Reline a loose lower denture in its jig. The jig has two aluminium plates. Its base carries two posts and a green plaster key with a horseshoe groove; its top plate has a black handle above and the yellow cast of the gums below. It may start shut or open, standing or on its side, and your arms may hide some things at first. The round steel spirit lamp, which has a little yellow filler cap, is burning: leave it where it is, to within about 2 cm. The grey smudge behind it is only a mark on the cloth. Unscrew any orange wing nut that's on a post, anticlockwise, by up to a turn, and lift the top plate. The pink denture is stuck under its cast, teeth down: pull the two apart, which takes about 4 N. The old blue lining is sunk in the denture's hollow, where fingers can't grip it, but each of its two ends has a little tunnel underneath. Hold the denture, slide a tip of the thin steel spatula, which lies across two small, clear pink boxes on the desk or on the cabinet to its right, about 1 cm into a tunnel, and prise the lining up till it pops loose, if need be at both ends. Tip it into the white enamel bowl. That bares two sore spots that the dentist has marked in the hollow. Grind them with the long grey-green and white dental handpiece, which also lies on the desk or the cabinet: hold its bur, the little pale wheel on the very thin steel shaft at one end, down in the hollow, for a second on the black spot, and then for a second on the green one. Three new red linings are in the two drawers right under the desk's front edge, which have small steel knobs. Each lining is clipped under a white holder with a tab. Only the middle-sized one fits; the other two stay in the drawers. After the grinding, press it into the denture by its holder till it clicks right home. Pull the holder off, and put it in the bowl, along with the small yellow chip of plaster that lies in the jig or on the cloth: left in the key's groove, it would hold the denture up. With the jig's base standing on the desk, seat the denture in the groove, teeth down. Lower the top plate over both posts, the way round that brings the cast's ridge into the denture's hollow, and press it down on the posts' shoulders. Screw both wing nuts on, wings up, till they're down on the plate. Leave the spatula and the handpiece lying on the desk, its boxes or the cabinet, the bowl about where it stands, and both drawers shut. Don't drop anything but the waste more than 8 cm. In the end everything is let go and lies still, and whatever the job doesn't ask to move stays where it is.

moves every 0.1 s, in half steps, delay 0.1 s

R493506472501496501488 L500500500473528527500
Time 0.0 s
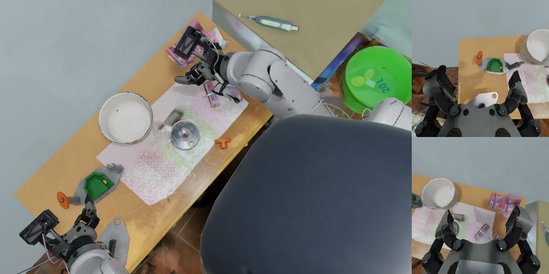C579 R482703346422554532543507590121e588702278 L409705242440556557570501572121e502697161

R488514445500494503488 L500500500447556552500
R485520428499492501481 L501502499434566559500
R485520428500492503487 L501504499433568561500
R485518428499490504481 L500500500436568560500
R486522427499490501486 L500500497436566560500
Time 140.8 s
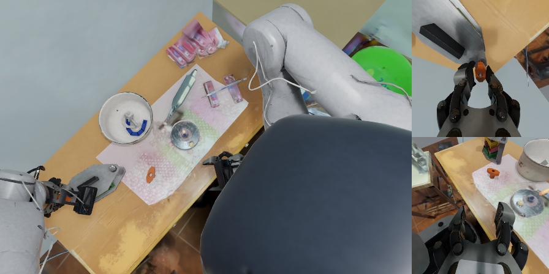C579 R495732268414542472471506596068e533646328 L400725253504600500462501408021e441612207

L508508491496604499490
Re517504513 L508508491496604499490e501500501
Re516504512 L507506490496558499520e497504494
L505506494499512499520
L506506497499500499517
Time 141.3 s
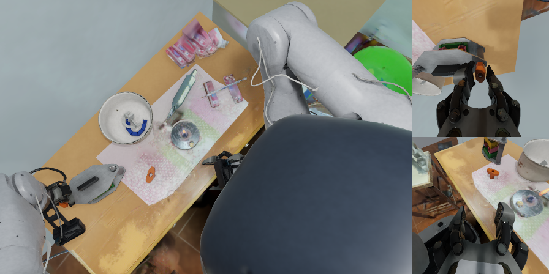C579 R494732268414542472472506596068e534647329 L401726252502600496414499449030e442611209

L504504498
L504504498
hold
hold
L503488500
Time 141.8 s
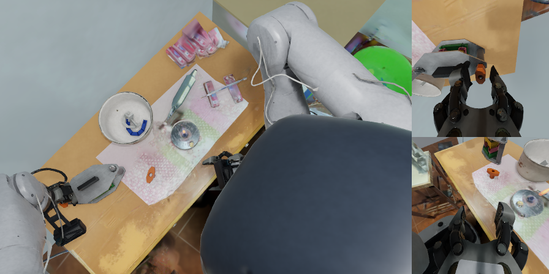C579 R495732268414542472471506596068e535647329 L402726251502600495414500449040e442611208

L500476500
L497470500
L499474501
L500480500
L499484501
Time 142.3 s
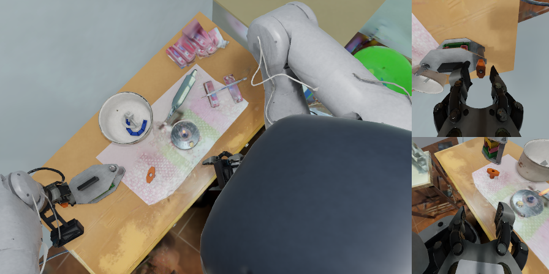C579 R495732268414542472471506596068e535647330 L402722251502600495414500449040e442608208

L500484500
L500484500
Re510502507 L500484500
Re512502508 L500488500
L499494501
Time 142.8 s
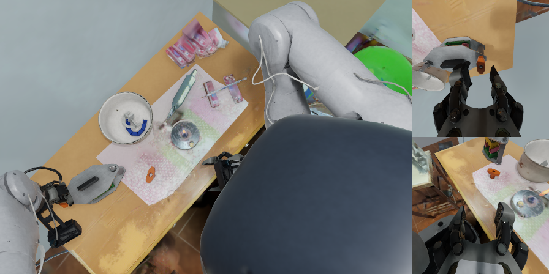C579 R495732268414542471471506596068e535647330 L402718251502600495414500449040e443605207

hold
hold
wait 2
L500498500500454500500
L500498500500406500500
L503500500501392499500
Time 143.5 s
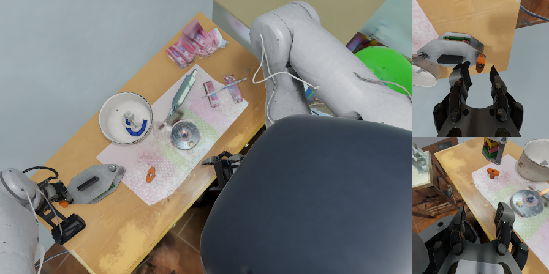C579 R495732268414542472471506596068e536647330 L402718252503600496437499423040e442605206

L501502501503394500500
L524494509503426500500
L550486517501456499500
L562480522501466499500e499480483
L559480522500466500500e502480486
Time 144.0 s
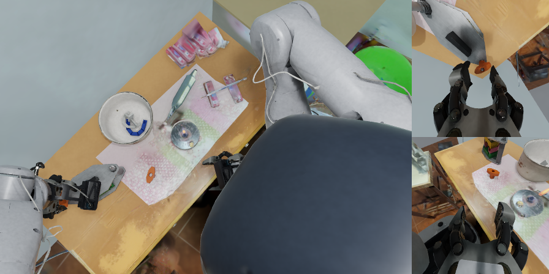C579 R494732268414542472471506596068e536647330 L408716255504600499497500400040e442603203

L560482520501464499500
L560482520501464499500
L559488519500464500500e519472518
L559494519500464500500e528468531
L551504512499464501500
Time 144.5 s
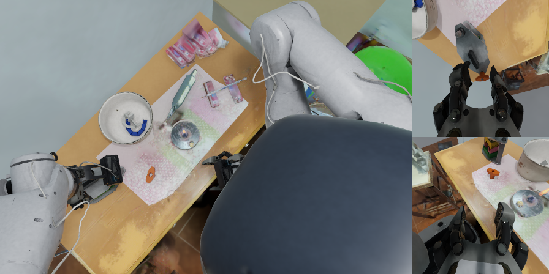C579 R495732268414542472471506596068e536647330 L423713261505600502532501405040e444599203

L550510511499462501500
L548516509497466500500
L546520510497468500500
L543526510499468501500
L544530508497468500500
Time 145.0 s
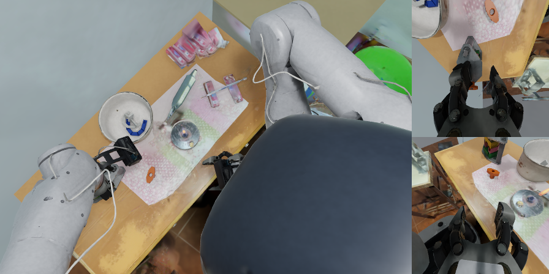C579 R494732268414542472471506596068e536647330 L433716264504600504559501419040e449596210

L546536507497466500500
L544538508497466500500
L548542507499466499500
L546544510499466499500
L531528502499480499500
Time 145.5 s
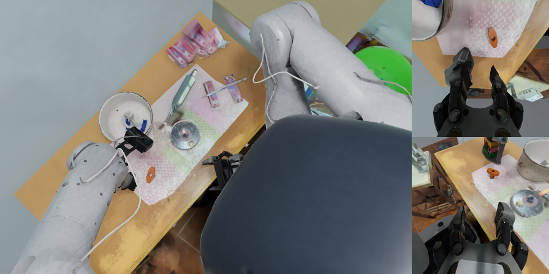C579 R494732268414542472471506596068e536647330 L443725267502600505582501443040e451600216

L526524505499484499500e493522505
L527526506500478500500e493526505
L531526507500478497500
L520516502499488499500
L514514502500490500500
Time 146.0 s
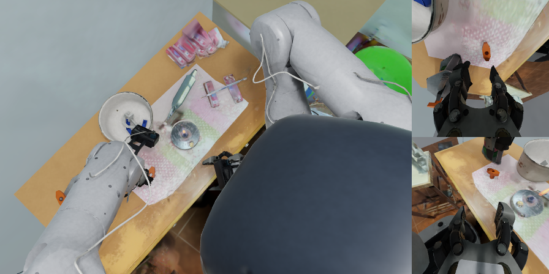C579 R494732268414542472471506596068e536647330 L450732269502600505592500460040e450606219

L513514504500488500500
L516514501499490499500
L513510504500492500500
L511510502499494501500
L511510502499494501500
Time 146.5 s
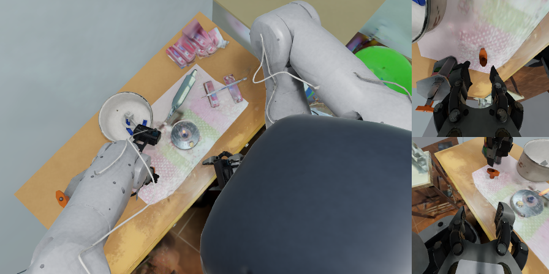C579 R494732268414542472471506596068e536647330 L453734270501600505595500468040e451609220

L510510501500492500500
L509508503500492500500
L506506500
hold
hold
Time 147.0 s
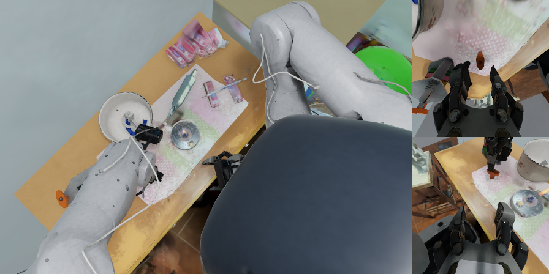C579 R494732268414542472471506596068e536647330 L455736270501600505596500473040e451611222

hold
L500528500
L499558501
L499556499
L498538496
L497518500500500500460
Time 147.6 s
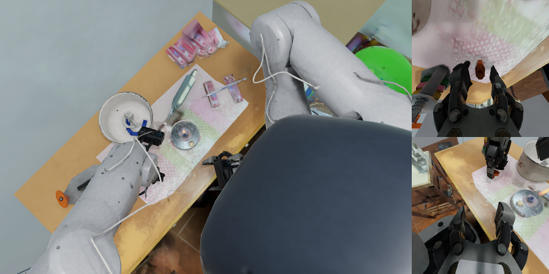C579 R494732268414542472471506596068e536647330 L455745270501600505596500473040e451617224

L499506499500500500460e494510495
L497500500500500500474e494506495
L500500500500500500480
L500500500500500500480
L500500500500500500480
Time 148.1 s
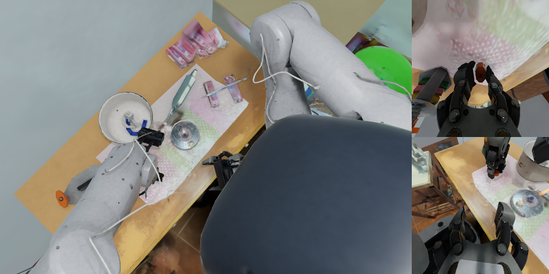C579 R494732268414542472471506596068e536647330 L454746270501600505596500473021e450618223

L497470500
L494438500500498500490
L468414505500488500490
L448408506500480500490
L435410508501478501490e475458447
L438412508501478501490e475468447
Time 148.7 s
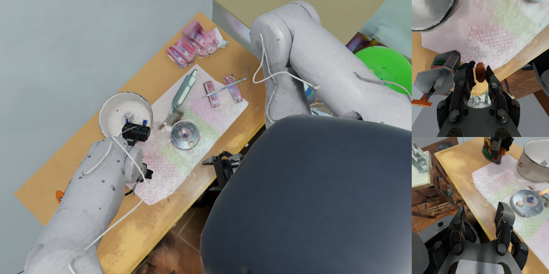C579 R494732268414542472471506596068e536647330 L446727270501600503599499484021e448608217

L444426511503480500490
L450436513504482501490
L459464511501486501490
L471486511501490501490
L479498508500494500490
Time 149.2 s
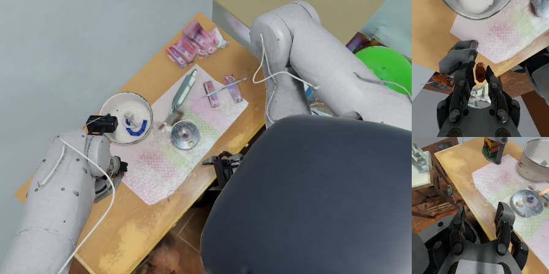C579 R494732268414542472471506596068e536647330 L435715272500600505600500498021e445603210

L485502505500494500490
L487502505
L489502503500496500490
L487500502499496499490
L486500503499496499490
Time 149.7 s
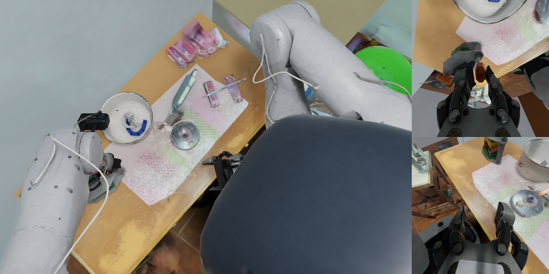C579 R494732268414542472471506596068e536647330 L432715273500600505600500502021e445605210

L492502503
L497502500500454500490
L500500500500410500490
L503500497501398499490e475530471
L506502500501398499490e469540466
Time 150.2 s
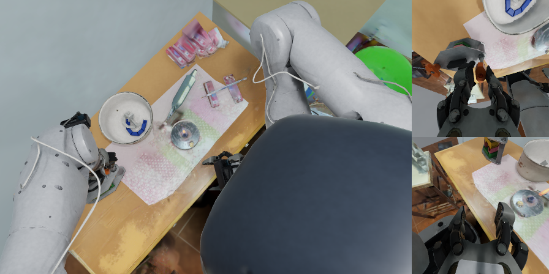C579 R494732268414542472471506596068e536647330 L429715273496600504589502545021e444607209

L511502502503398494490
L510502504503400497490
L506502503501408499490
L510502501501416496490
L503500497499422499490
